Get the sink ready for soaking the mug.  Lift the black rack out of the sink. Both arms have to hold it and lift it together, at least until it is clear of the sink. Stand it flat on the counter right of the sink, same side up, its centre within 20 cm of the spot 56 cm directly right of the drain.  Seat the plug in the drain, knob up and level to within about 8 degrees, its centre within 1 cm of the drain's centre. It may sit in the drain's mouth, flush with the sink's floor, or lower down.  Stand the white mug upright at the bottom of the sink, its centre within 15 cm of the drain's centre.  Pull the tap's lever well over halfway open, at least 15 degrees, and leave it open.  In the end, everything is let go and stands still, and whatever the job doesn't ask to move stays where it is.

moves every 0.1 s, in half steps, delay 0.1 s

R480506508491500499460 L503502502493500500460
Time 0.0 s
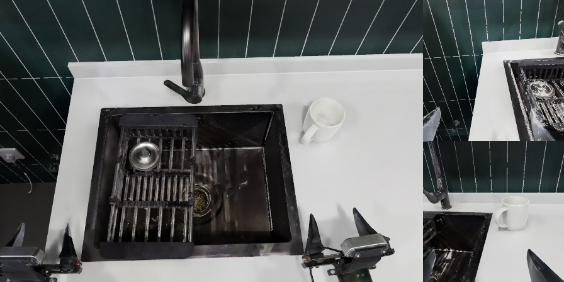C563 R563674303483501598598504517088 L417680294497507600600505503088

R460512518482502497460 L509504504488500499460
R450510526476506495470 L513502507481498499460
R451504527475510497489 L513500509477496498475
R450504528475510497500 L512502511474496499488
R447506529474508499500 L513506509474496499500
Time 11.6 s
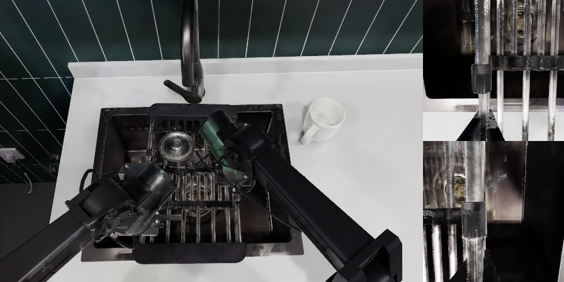C563 R516688326502598522600498503008 L468680298497597524600502503008

R542438496516496509492 L553460494513498507493
R541438495514496508492 L555460495513498507493
R540438496514494508492 L553460494513498507493
R520458497511494505492 L534478497509498504493
R500480497507496505492 L513496502505498503493
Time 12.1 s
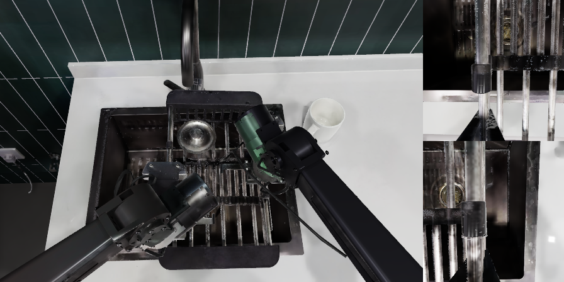C563 R528677325499595530600500503008 L480669296495595532600504504008

R486492500503496507492 L499506504
R487492501503496507492 L498506506
R487492501505496506492 L500506507
R486492500504496508492 L500506507
R487490501504496505492 L500506507
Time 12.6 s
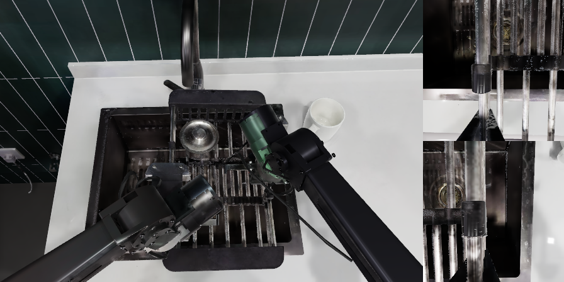C563 R529675324499595531600500504008 L482668295495594532600504505008

R487490501504496505492 L500504507
R487490501504496505492 L500504507
R487490501504496505492 L500504507504498501540
R489490502504496505492 L501504508503498495540
R493488503504496505492 L499484509511498498538
R508488503 L491462509517496504517
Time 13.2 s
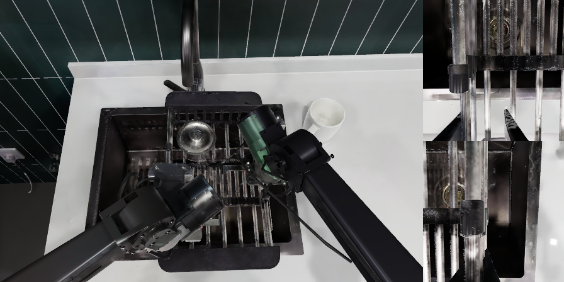C563 R527675324497595531600502505008 L484669295499595532600499504037

R525488503 L486436510527496510505
R535490506 L481424509533496512500
R533496506502502494492 L473454507524496515500
R550488506503502495492 L456476510518496520500
R569484507503502495492 L451482514516498522500
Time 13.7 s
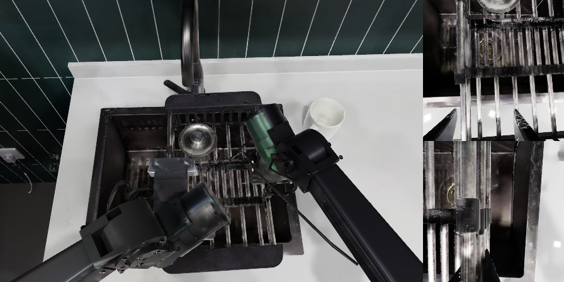C563 R529674324493595531600505507008 L488655296506588547600492503055

R584478506 L446478520522502521500
R590478508502502497492 L444478526526506519500
R591484504 L440490536524506517500
R588488501 L441500541524504517500
R589492500 L444510544523504516500
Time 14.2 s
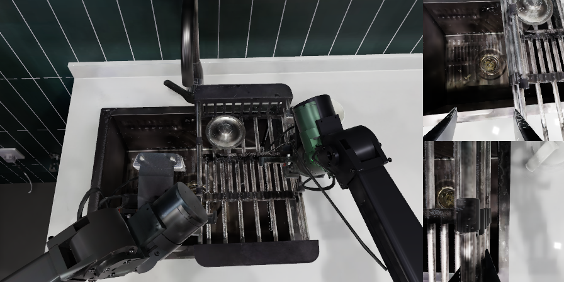C563 R545669326492594533600507505008 L483651300509580559600492496055

R587494498 L448514542520504517500
R586496497 L448516542518504516500
R586500497 L449518537518504516500
R584502496 L452518537516502512500
R582502495 L454518536516502512500
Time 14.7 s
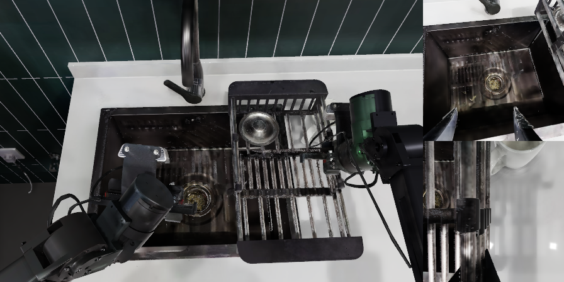C563 R562668328492594534600507505008 L477653308513572568599493489055

R581502494 L456520537513500509500
R581502494 L458522539511500508500
R580502495 L460524538511498505500
R580504495 L463524538509498504500
R578504494494496501492 L465524539508496503500
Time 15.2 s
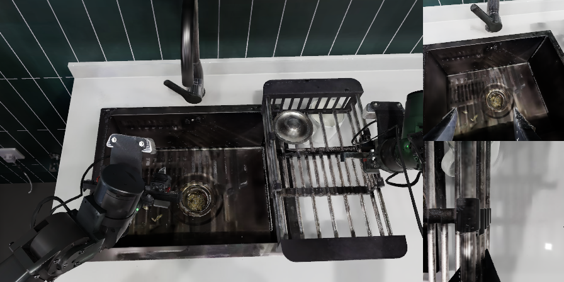C563 R582667329493594535600506504008 L471655317519562576598491483055

R576504493494496501492 L467524540506494502500
R576504490495496504492 L469528540506492499500
R574506489495498504492 L472530539504492498500
R574506489495498504492 L474532540501492496500
R571506490493498503492 L477532540499490494500
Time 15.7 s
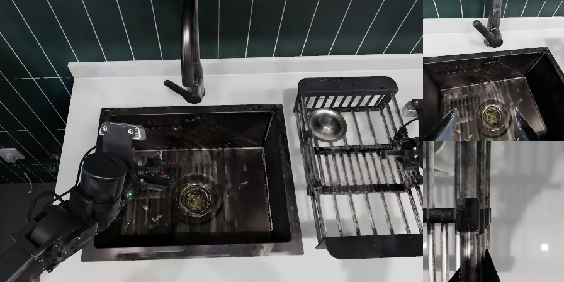C563 R599667331493593535600506504008 L469657325525555580597484481055

R570504488495496504492 L477532540499490494500
R568506487494496505492 L478536538499488492500
R569506486494498505492 L478534541497488490500
R569506486494498505492 L481534540495488489500
R568506484494498505492 L481534540495486489500
